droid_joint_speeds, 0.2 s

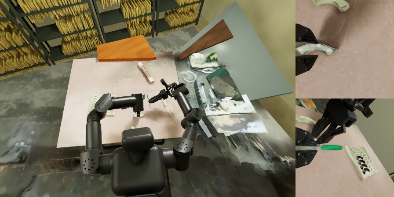R joints -62 -30 53 -50 -33 30 88, 524 -112 114, -19 88 -43, 85 -7 -52, 7. L joints -100 4 -111 -82 -117 -69 32, 445 -1 41, -1 0 -100, 100 4 -1, 23. Camera -128 -48 1300, 50 -3 -87, -8 -100 -1

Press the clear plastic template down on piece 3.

[0.00, 0.00, 0.00, 0.00, 0.00, 0.00, 0.00, 1.00, 0.00, 0.00, 0.00, -0.01, 0.00, 0.00, -0.01, 0.77]
